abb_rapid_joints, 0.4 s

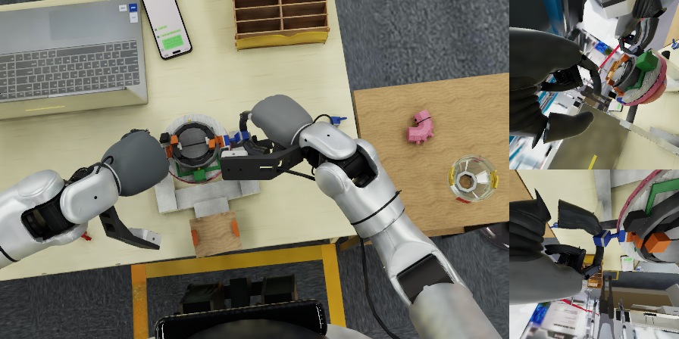R joints -25 -10 30 -88 51 36 5, 413 -58 193, 5 52 -85, 99 8 11, 13, tips 65 100 107, 64 118 141, 46 91 76, 21 106 83, 1 113 79. L joints -55 33 -73 -109 -75 -36 -14, 370 122 252, 51 18 -84, -36 93 -2, 28, tips 59 -108 101, 56 -136 124, 32 -104 59, 13 -114 66, -8 -116 61. Camera 140 -43 1233, 20 -2 -98, -12 -99 0
T_ROB_R: MoveAbsJ [-25.0,-9.9,30.1,-87.6,51.4,36.0,4.5], vmax, fine, tool0;
T_ROB_R: g_MoveTo 13.4;
T_ROB_R: Set_thumb [64.7,99.7,106.7];
T_ROB_R: Set_index [64.5,117.7,141.3];
T_ROB_R: Set_middle [45.7,90.5,75.6];
T_ROB_R: Set_ring [20.7,105.8,83.1];
T_ROB_R: Set_little [1.0,113.3,78.7];
T_ROB_L: MoveAbsJ [-55.4,32.6,-73.5,-109.1,-75.0,-35.8,-13.5], vmax, fine, tool0;
T_ROB_L: g_MoveTo 28.4;
T_ROB_L: Set_thumb [59.1,-107.7,101.1];
T_ROB_L: Set_index [56.4,-135.9,123.9];
T_ROB_L: Set_middle [31.9,-103.7,59.1];
T_ROB_L: Set_ring [12.9,-113.7,66.2];
T_ROB_L: Set_little [-8.2,-115.6,61.1];

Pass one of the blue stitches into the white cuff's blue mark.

T_ROB_R: MoveAbsJ [-26.7,-8.9,32.3,-89.8,53.8,41.2,9.3], vmax, fine, tool0;
T_ROB_R: g_MoveTo 0.0;
T_ROB_R: Set_thumb [64.8,99.6,107.0];
T_ROB_R: Set_index [64.4,117.5,141.3];
T_ROB_R: Set_middle [45.8,90.6,75.5];
T_ROB_L: g_MoveTo 31.4;
T_ROB_L: Set_thumb [59.0,-108.1,100.6];
T_ROB_L: Set_index [56.3,-135.2,123.6];
